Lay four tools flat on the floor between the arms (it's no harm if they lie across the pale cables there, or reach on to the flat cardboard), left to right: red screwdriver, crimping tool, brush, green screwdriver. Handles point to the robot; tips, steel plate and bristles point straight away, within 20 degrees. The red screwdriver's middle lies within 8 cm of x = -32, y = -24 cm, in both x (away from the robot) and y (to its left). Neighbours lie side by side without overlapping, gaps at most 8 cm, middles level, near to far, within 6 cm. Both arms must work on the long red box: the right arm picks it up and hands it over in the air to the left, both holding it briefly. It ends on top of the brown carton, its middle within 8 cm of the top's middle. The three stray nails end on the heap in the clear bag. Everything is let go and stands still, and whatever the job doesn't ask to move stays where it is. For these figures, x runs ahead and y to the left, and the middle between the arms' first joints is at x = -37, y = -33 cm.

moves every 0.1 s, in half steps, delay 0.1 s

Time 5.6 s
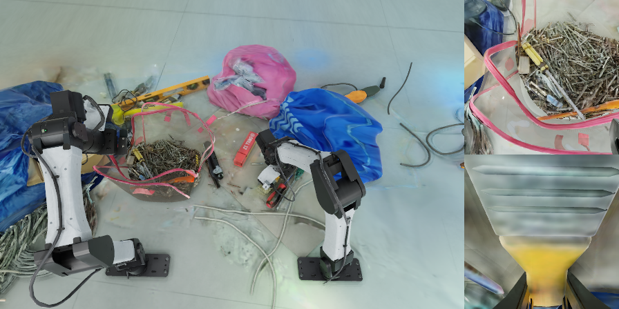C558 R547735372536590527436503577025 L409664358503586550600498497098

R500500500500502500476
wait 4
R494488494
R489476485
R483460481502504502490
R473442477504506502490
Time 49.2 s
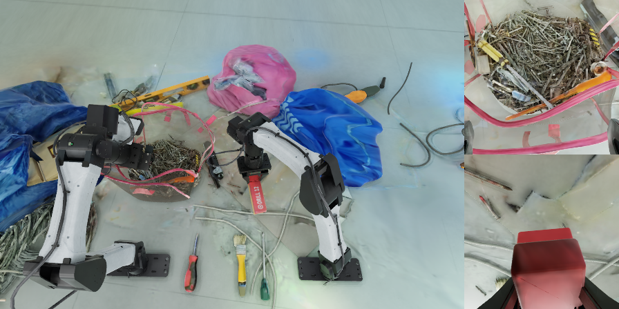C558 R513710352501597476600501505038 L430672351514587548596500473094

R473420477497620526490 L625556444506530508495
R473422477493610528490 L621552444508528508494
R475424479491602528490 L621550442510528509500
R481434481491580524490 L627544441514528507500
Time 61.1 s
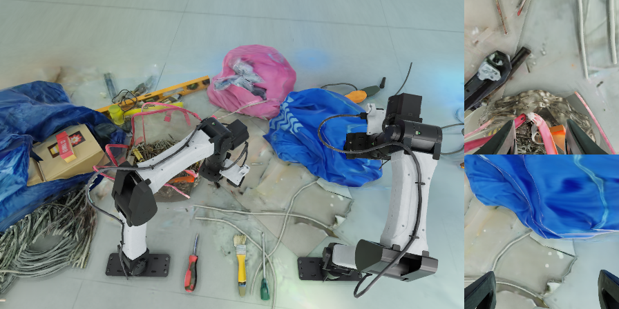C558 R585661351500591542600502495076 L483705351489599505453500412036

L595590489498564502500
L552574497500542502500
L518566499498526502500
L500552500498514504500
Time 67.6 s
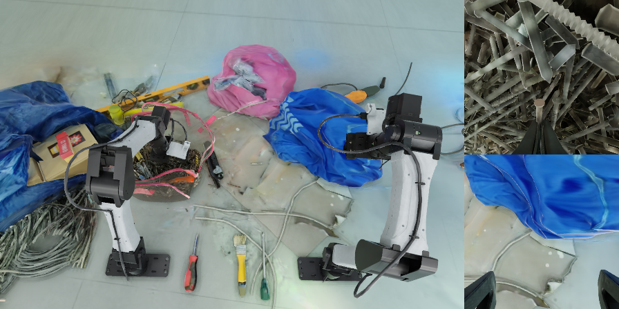C558 R585661352500591542600502495076 L432731384501600509487509401003

L495480510506502496498
L495480510506502496498
L495478510506502496498
L497480510506500496498
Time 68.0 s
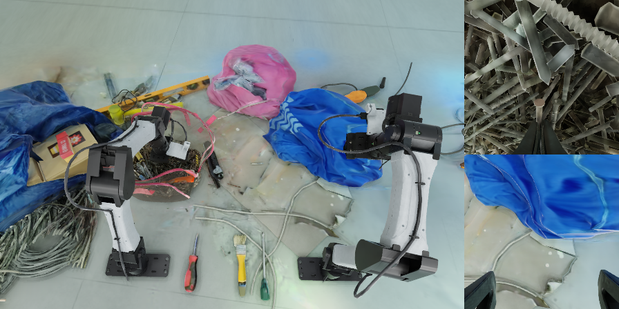C558 R585661352500591542600502495076 L432731384502600508487508401003

L499480510506500496498
L501480510506500498498
L502480508506500498498
L501480510506500498498
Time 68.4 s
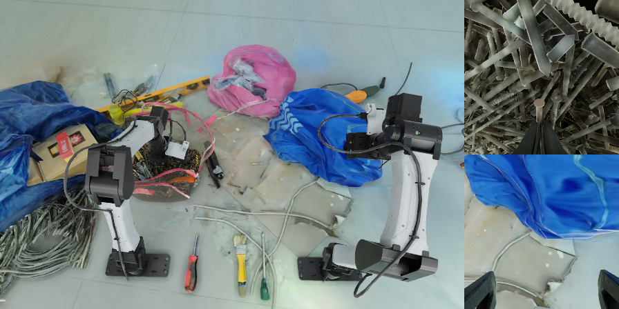C558 R585661352500591542600502495076 L432731384503600508487509401003

L502482508
L500488508
L500494504
hold
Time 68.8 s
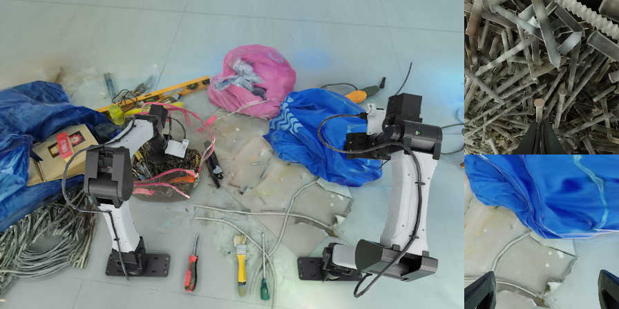C558 R585661352500591542600502495076 L432729385503599511487511401003

hold
hold
L500500500500500500517
L500500500500500500517
L500500500500500500512
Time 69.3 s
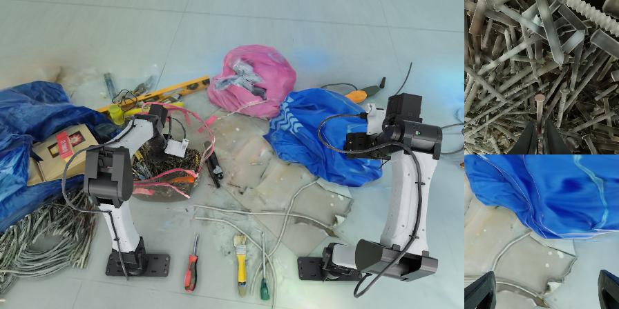C558 R585661352500591542600502495076 L432729386503599511487511402013

hold
hold
hold
L500486500
L500470500
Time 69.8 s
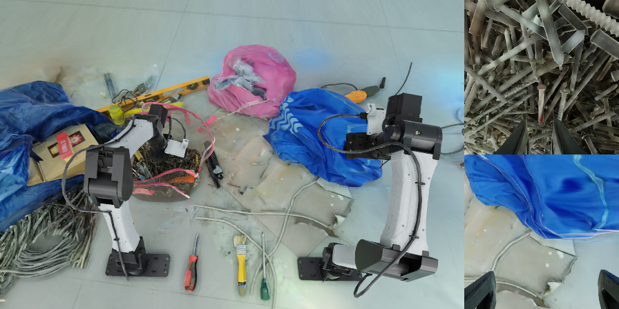C558 R585661352500591542600502495076 L432728386503599511487511402019

L508434496
L516408493
L557392477500504500500
L592392461500506502500
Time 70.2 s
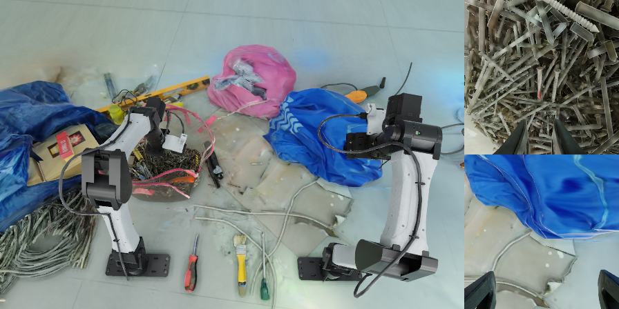C558 R585661352500591542600502495076 L432717384503600509487510401019

L627408443498506502507
L634420433498504504507
L634440429496500504507
L636456427496498506500
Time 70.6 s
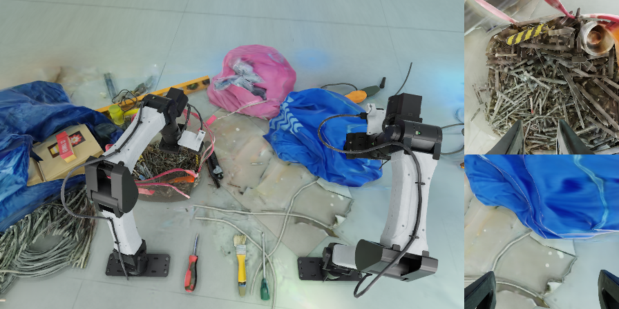C558 R585661352500591542600502495076 L452700374504600506478507403026

L642494433494498506505
L647532440490496507500
L642588457483496511500
L634620469483496513500
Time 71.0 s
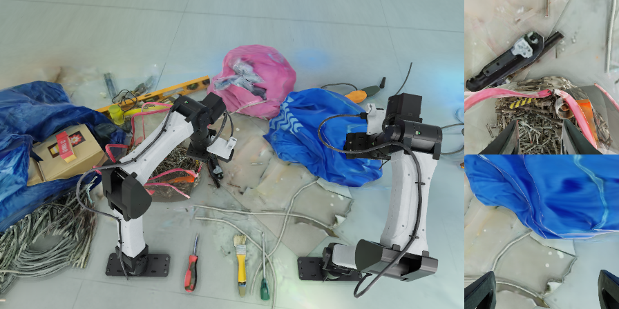C558 R585661352500591542600502495076 L477695363506600505472506404031

L607634484485494511500
L587636493492496508500
L550618495494494506500
L519606487492496508500
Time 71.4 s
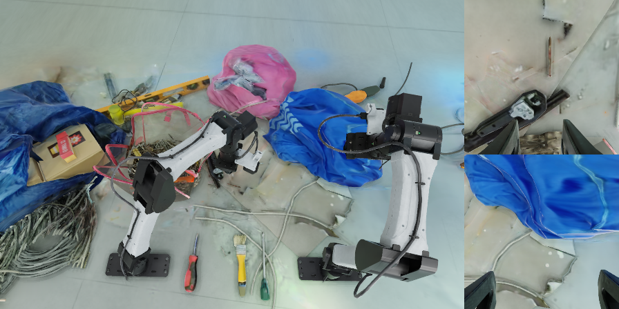C558 R585661352500591542600502495076 L495712362504600502472503404031

L499592480489496511500
L497580478489498511500
L497564480489498511500
L497554480489500509500
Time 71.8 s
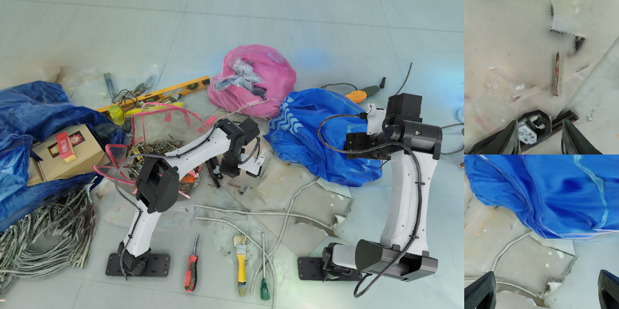C558 R585661352500591542600502495076 L497719362505600502473503404031

L497550480491500510500
L497548480491500510500
L497546480491500510500
L497544482491500510500
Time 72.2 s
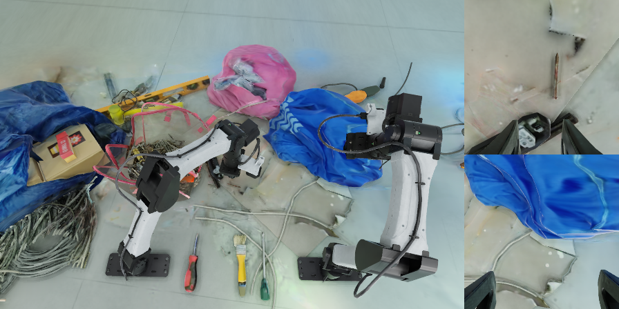C558 R585661352500591542600502495076 L497720362504600501473502404031

L499538484494500508500
L501524490496500506500
L500508496
hold
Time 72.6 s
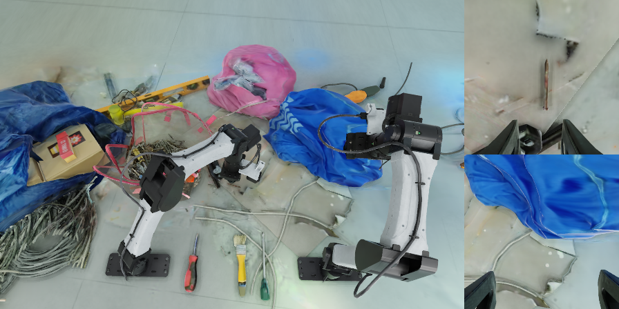C558 R585661352500591542600502495076 L496726360501600497473498404031

hold
hold
L500514496
L498530492500504500500
L497548488500506502500
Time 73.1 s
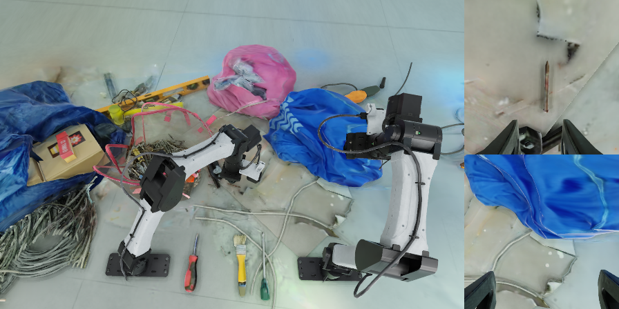C558 R585661352500591542600502495076 L497727360501600498473498404031

L495554488500508502500
L496548492500506502500
L494542494
L494532498
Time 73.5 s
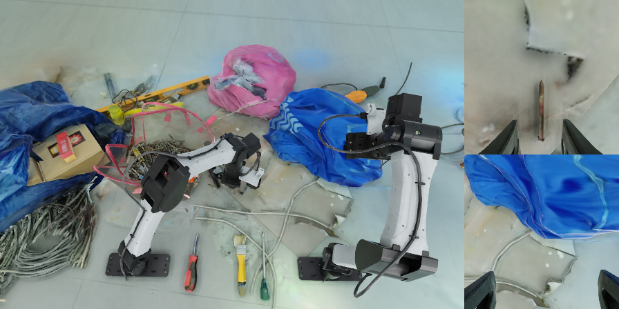C558 R585661352500591542600502495076 L497735358501600498472498404031

L494524498
L496514498
L496510500
L496510500
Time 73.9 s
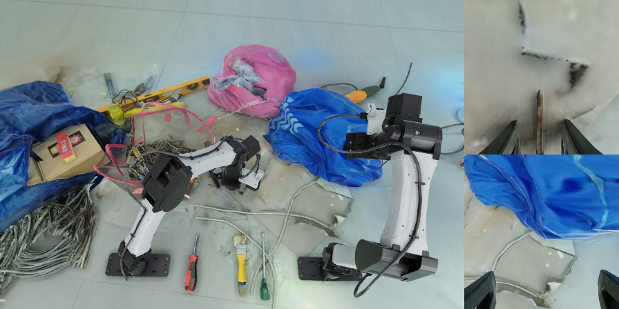C558 R585661352500591542600502495076 L497738358501600497472498404031

L496510500
L496510500
L496510500
L496510500
L496510500
L496510500500504500469
L496510500500504500469
L492510496498504502489
L492508494498506502500
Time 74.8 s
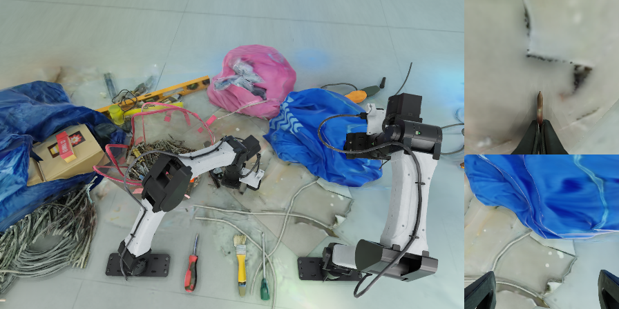C558 R585661352500591542600502495076 L497738359501600498472499404004

L492508496
L492508496
L492492496
L492476496
L488428497
L486382501502502500497
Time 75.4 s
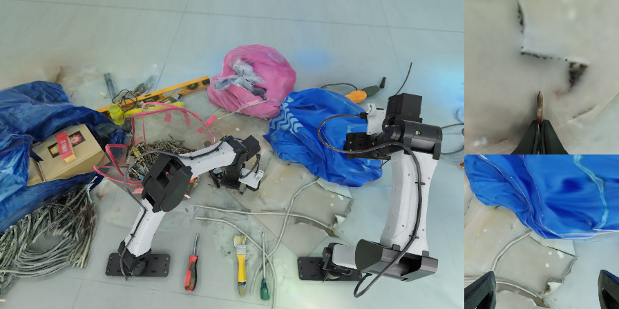C558 R585661352500591542600502495076 L495737357499600496472496404004

L467342520514502493497
L444318533523500489497
L402324545527498489497
L375346562530496492497
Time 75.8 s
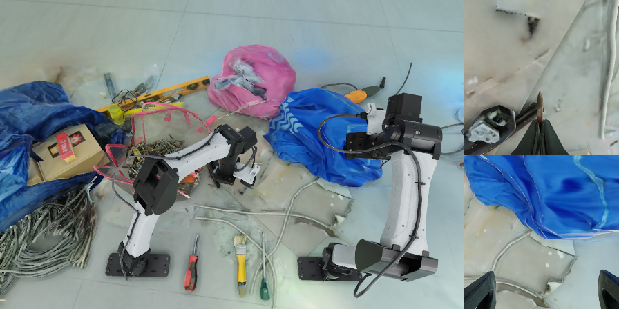C558 R585661352500591542600502495076 L489718355496600495472494404004

L348394574530496496497
L334436575526496501497
L333488583522496503497
L345520594522496501497
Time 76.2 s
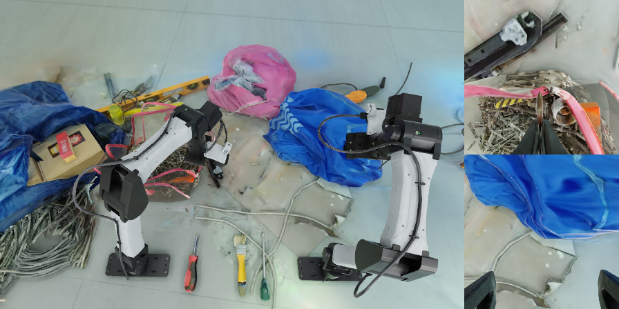C558 R585661352500591542600502495076 L466703367501600508480508402004

L355546593520498499497
L363558589518498499497
L382564578516500497497
L402576567512502495497
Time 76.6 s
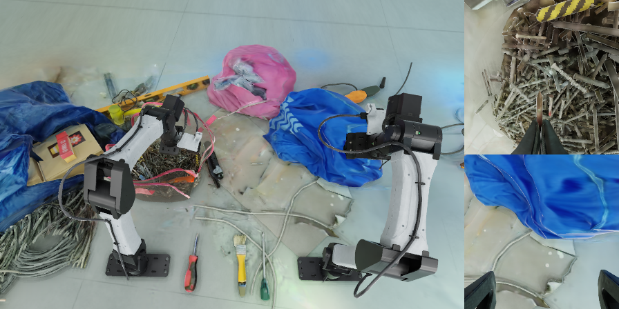C558 R585661352500591542600502495076 L443712385502598521489521403004

L438584537502506496497
L465580512496508498497
L486554499496508498497
L492534500500506498497
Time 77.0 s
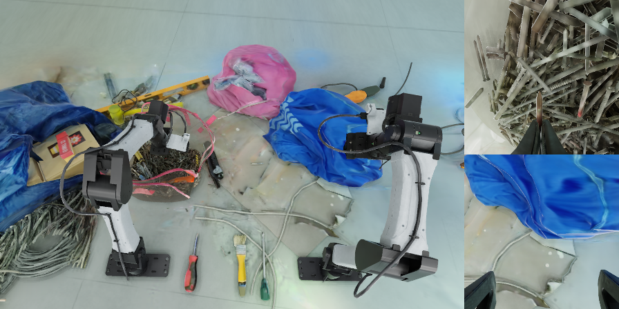C558 R585661352500591542600502495076 L433725393503597525489525404004

L490518499
L488510499
L488504499
L488502499
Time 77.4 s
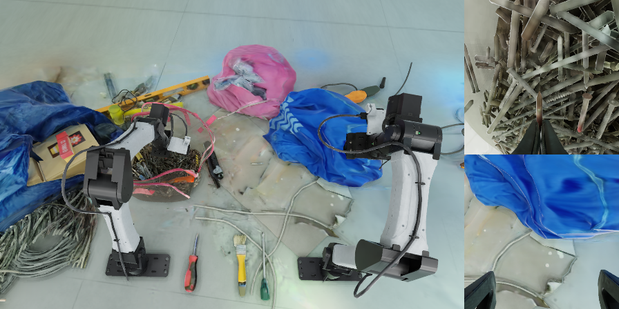C558 R585661352500591542600502495076 L434728393504597525488525404004

L488504499
L490502499
L494500500
hold
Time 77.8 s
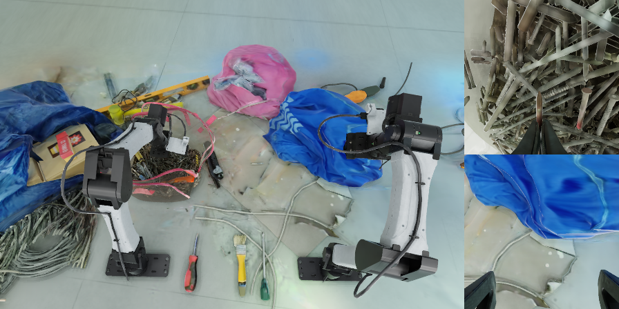C558 R585661352500591542600502495076 L432729393504597525488525404004

hold
hold
hold
L500498500500498500517
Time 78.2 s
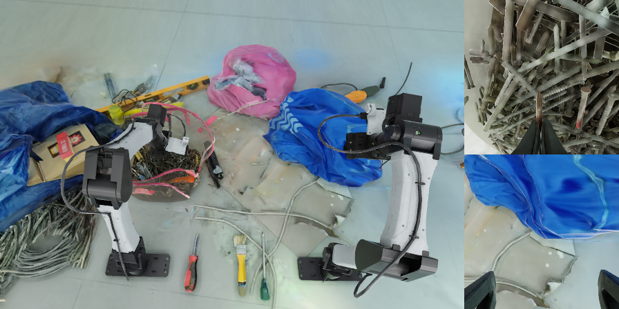C558 R585661352500591542600502495076 L432729393505597525487525404004

L500498500500498500517
L500498500500498500512
hold
hold
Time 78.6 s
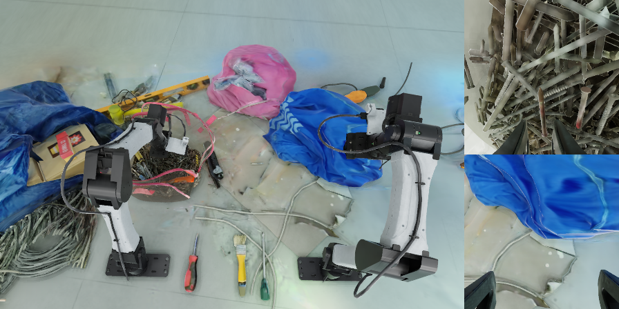C558 R585661352500591542600502495076 L432729393505597525487525404019

hold
L500482500
L500464500
L510416503500500498500
L521368513506500496500
L559336519509498488500
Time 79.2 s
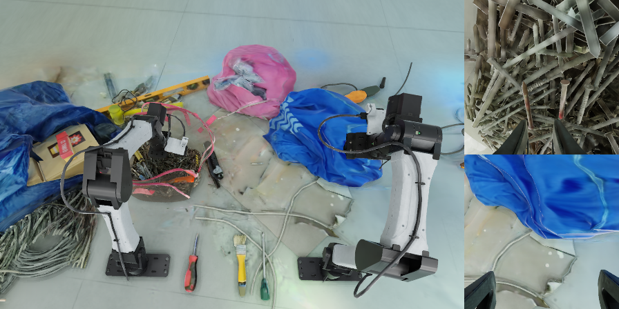C558 R585661352500591542600502495076 L432725390504598518487518403019

L596324509509496480500
L632334499507496474507
L651352490504496470507
L663388483498492468506
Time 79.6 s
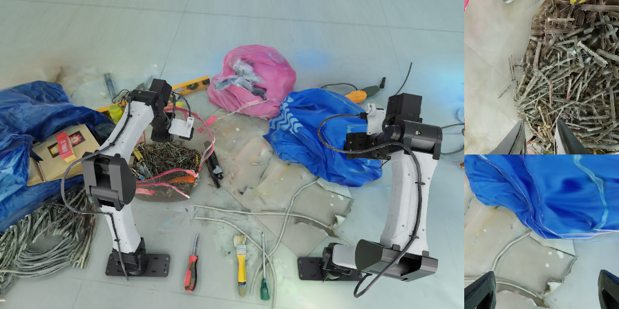C558 R585661352500591542600502495076 L444698389511598518489519403024

L671418479492490466500
L682462473486486465500
L688490474482484465500
L680538475476482469505
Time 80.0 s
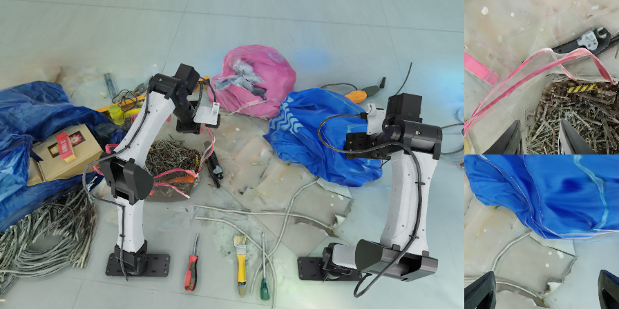C558 R585661352500591542600502495076 L472686387526595517494519402028

L667574477473482473505
L647606484473482479500
L629630479471484484500
L605644477472486491500
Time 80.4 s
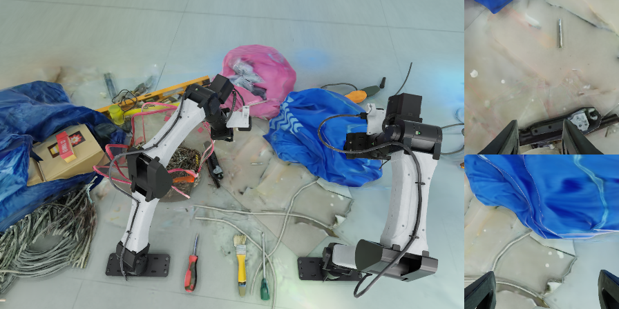C558 R585661352500591542600502495076 L498698386538592510502510401032

L589646479474490495500
L565616479482494499500
L549590483488496499500
L535558484492498500500
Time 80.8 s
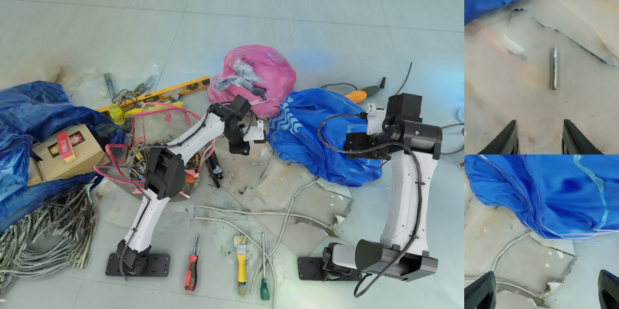C558 R585661352500591542600502495076 L511720385541591503507500400032

L527540485
L521528485
L517520485
L515516485
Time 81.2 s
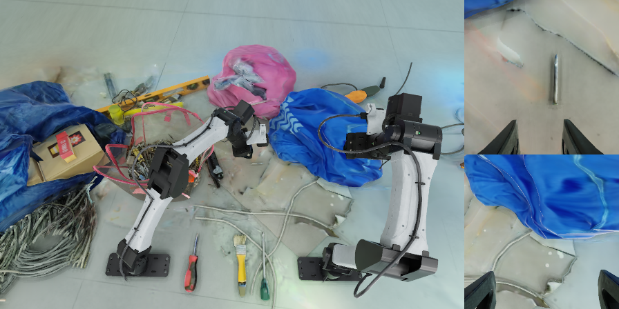C558 R585661352500591542600502495076 L513724385541591503509499400032

L515516485
L515516485
L515516485
L513514487
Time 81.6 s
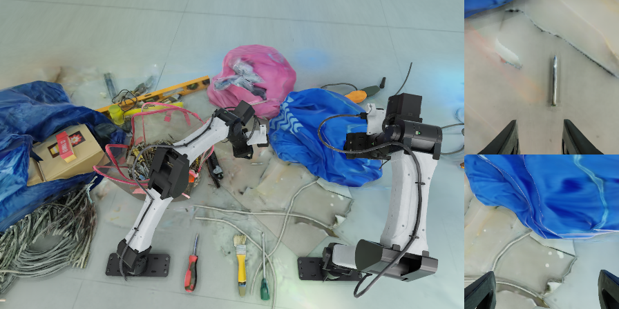C558 R585661352500591542600502495076 L514725384541591502508499400032

L506508492
hold
hold
hold
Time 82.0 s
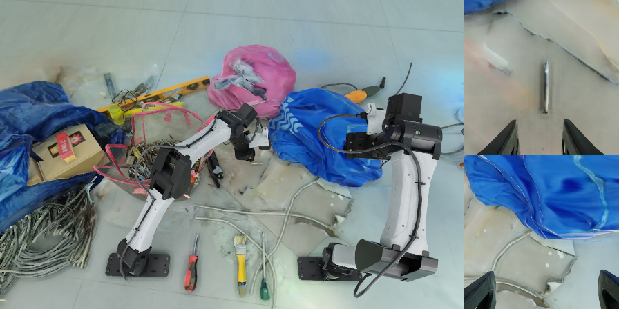C558 R585661352500591542600502495076 L515726383541591500507497400032

L504514496
L511528491500502500500
L515542485
L521550481500504502500
L524548491
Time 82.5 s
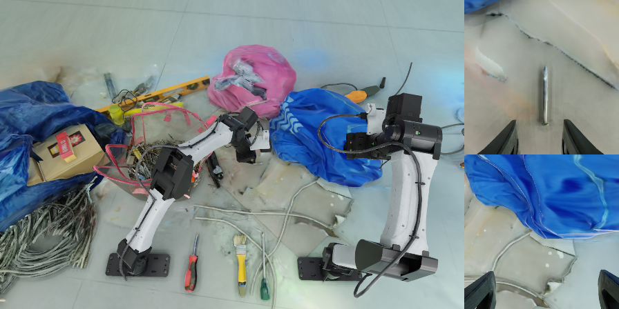C558 R585661352500591542600502495076 L518731382542591501507498400032

L526542501
L524526509
L519510513
L504510502
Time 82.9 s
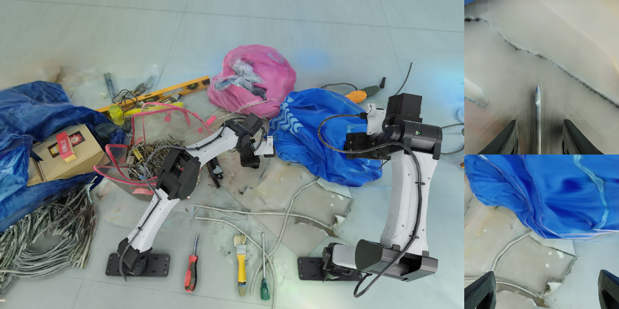C558 R585661352500591542600502495076 L521737381541591499505497400032

L494510498
L492510496
L488510491
L488510491
